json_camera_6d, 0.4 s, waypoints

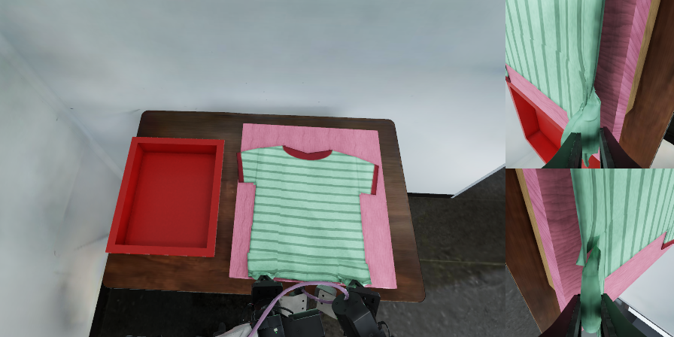R 243 283 756, 17 -29 94, 9 -95 -31, 12. L 27 274 772, -5 -29 96, 0 96 29, 11. Camera 951, 0 -43 -90
{"right": {"position": [0.243, 0.283, 0.756], "rotation": [-0.982, -0.134, 0.135, 0.087, -0.948, -0.307], "gripper": 0.012}, "left": {"position": [0.027, 0.274, 0.772], "rotation": [0.999, -0.016, 0.047, 0.002, 0.958, 0.287], "gripper": 0.011}}

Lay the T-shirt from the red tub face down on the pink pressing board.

{"right": {"position": [0.244, 0.293, 0.764], "rotation": [-0.984, -0.120, 0.133, 0.079, -0.957, -0.278], "gripper": 0.006}, "left": {"position": [0.017, 0.278, 0.776], "rotation": [0.996, 0.003, 0.089, -0.028, 0.961, 0.276], "gripper": 0.007}}
